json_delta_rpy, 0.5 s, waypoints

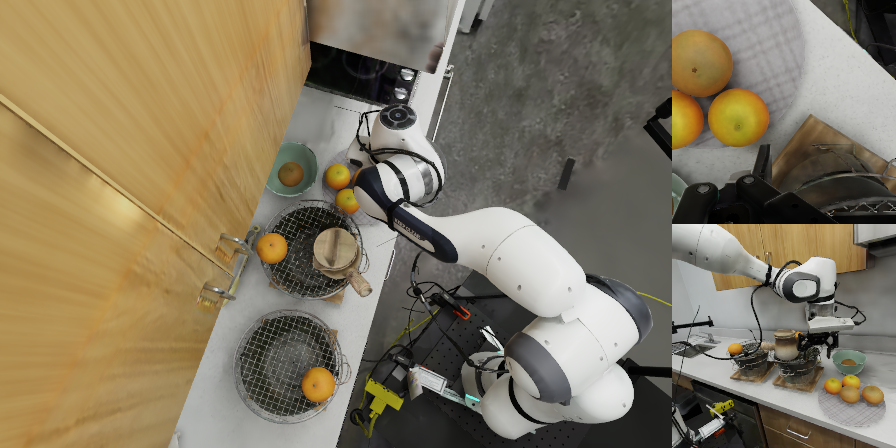R 517 -133 396, -7 11 -99, -88 46 12, 88. Camera 353 220 1510, 18 -20 -96, -76 -65 0

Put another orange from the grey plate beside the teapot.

{"arm": {"position": {"x": 136.8, "y": -135.6, "z": -109.3}, "rotation": {"roll": 7.7, "pitch": -11.4, "yaw": 19.1}}}
